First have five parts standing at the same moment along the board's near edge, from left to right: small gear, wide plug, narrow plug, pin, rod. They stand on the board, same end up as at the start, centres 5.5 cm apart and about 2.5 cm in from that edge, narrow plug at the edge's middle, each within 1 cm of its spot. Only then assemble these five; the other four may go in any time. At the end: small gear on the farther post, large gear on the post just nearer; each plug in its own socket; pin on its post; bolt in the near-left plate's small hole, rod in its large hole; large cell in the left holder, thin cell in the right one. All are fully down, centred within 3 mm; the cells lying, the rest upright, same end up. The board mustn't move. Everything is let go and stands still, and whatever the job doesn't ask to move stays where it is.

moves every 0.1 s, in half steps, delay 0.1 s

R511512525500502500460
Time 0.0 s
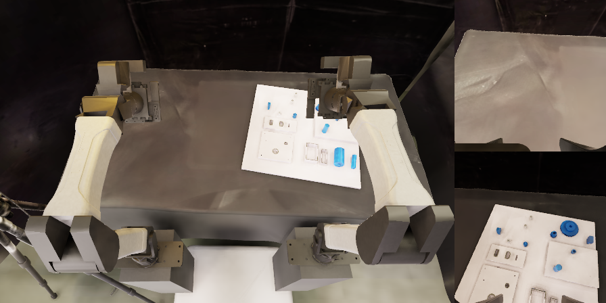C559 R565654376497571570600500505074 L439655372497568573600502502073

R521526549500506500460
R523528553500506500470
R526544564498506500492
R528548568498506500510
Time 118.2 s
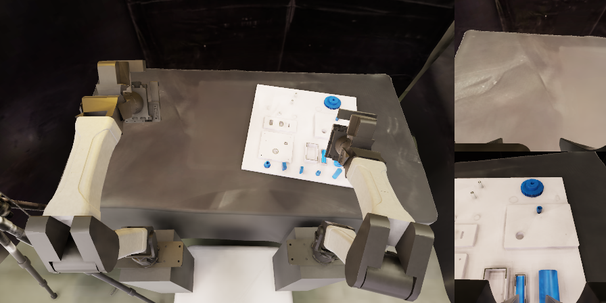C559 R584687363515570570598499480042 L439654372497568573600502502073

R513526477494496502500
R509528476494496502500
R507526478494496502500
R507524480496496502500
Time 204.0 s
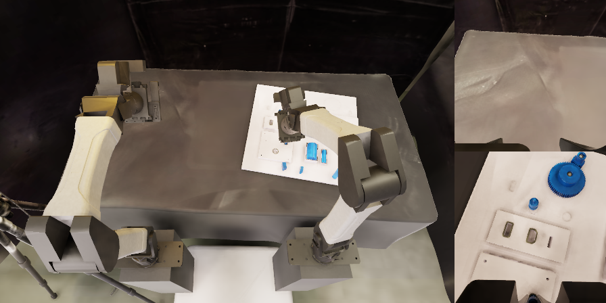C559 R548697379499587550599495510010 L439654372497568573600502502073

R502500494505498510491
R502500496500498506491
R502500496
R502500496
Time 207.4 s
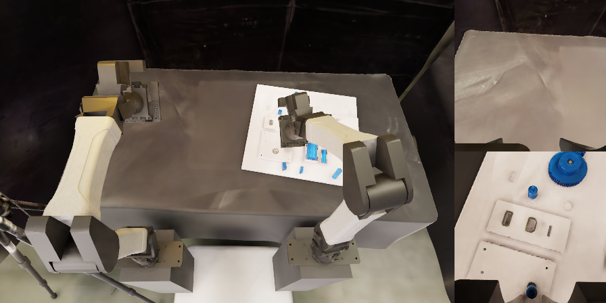C559 R548699376494587549599500511024 L439654372497568573600502502073

R497488524512502501500
R495478522510500501500
R495470518508500502500
R497458514506500500500
R497444512
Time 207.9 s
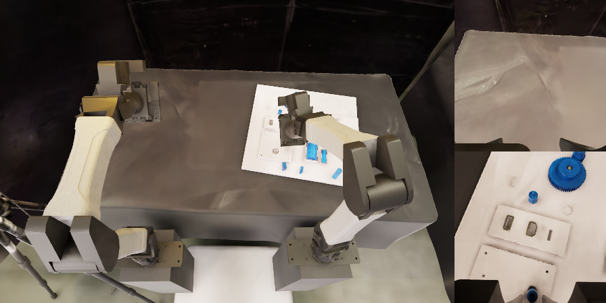C559 R548698377494586551599501511024 L439654372497568573600502502073

R496426500510500501500
R499414486512502501500
R497428454514502501500
R494446432514502501500
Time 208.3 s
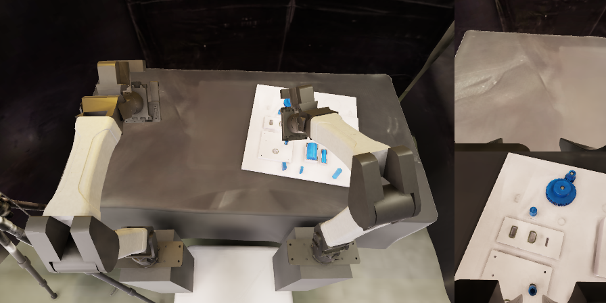C559 R548687377492582557599501512024 L439654372497568573600502502073

R494474426510502499500
R499512416504504498500
R501536416504506496500
R500542422504506496500
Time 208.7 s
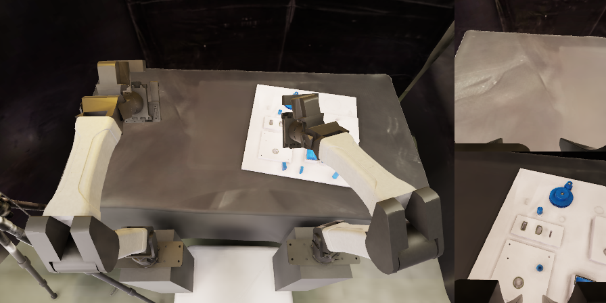C559 R546682364490576564599501514024 L439654372497568573600502502073

R499536442508506498500
R498524466512508501500
R499522476512508501500
R497518482510508501500
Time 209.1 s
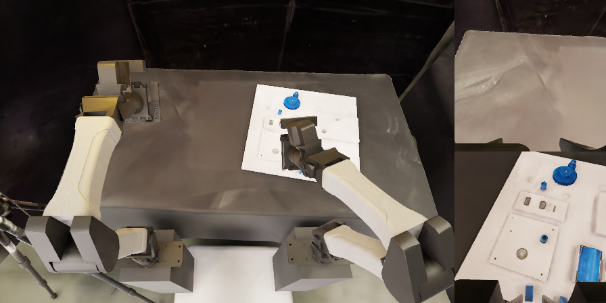C559 R545688354490575566599500514024 L439654372497568573600502502073

R499514488508508500500
R498510492506506502500
R500510492506506500500
R500508494504506500500
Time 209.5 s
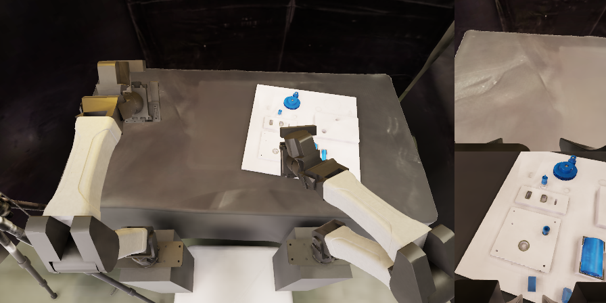C559 R545690351491573568599500513024 L439654372497568573600502502073

R500512498
R502514502
R502518504
R502516504
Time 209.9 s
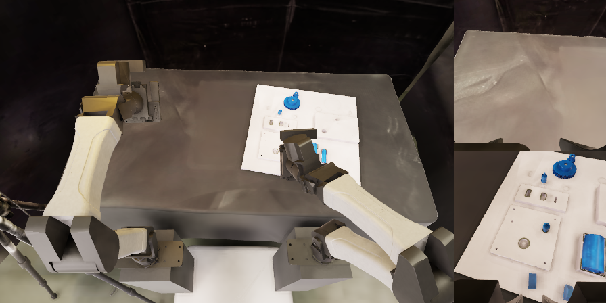C559 R545692350491572569599501512024 L439654372497568573600502502073

R500510504
R500508504
R502508502
R502508502
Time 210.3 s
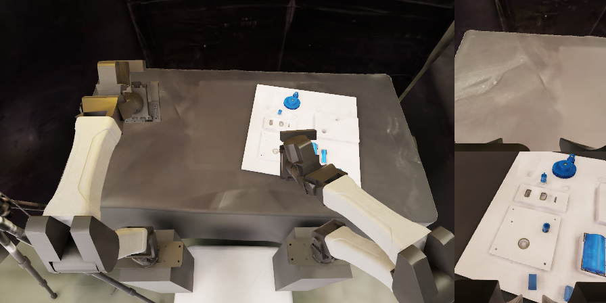C559 R545692350491571569599501512024 L439654372497568573600502502073

R502510500
R502508500
R500506500
hold
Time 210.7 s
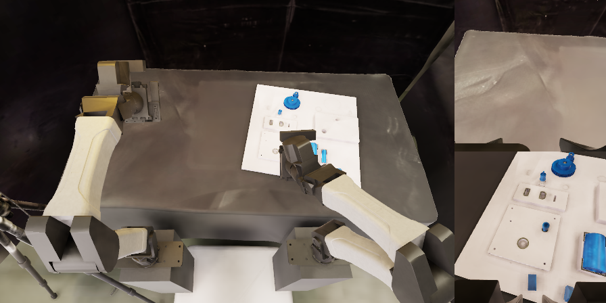C559 R545693351492572569599500511024 L439654372497568573600502502073

hold
hold
hold
R499504512
R499508522
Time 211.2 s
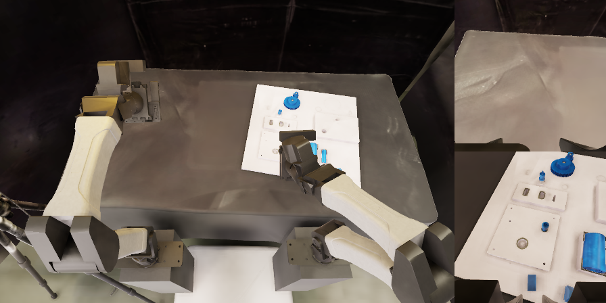C559 R545693351493572569599500510024 L439654372497568573600502502073

R498508528
R499500526
R495498524506496502500
R493498522506496504500
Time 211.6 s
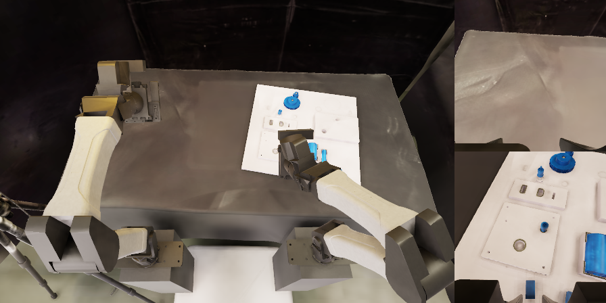C559 R545696353495573568600499509024 L439654372497568573600502502073

R493504518504496504500
R495512514
R497514510
R498510506
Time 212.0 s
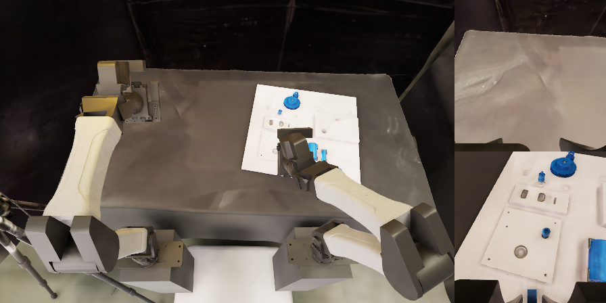C559 R544697355494572569600500509024 L439654372497568573600502502073

R498502506
R498498504
R498498504
hold
